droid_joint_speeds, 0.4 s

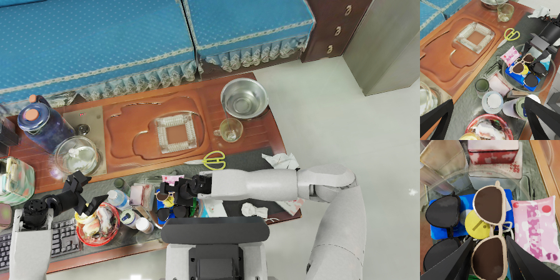R joints -60 -28 99 107 -53 -43 3, 375 158 110, 3 56 -83, 100 -4 0, 42. L joints -41 42 44 -130 20 42 62, 356 399 320, 52 -52 -67, -70 -71 0, 90. Camera 80 1 1307, 41 1 -91, -2 -100 -2

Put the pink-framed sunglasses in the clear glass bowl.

[0.06, 0.00, -0.05, -0.02, 0.08, -0.01, 0.06, 0.39, 0.00, 0.00, 0.00, 0.00, 0.00, 0.00, 0.00, 0.01]
